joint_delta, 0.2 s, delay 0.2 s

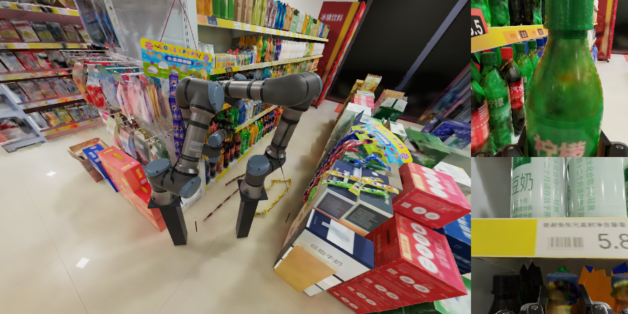R joints -57 -86 -108 -152 254 -176, 555 39 1071, 63 74 25, 76 -65 0, 32. L joints -122 -124 -135 66 97 -2, 455 -148 773, 89 -40 -21, -41 -91 0, 62. Camera -576 3 1346, 75 -17 -63, -14 -99 9

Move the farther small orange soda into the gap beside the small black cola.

R501498502495500500468 L500500500500500500461
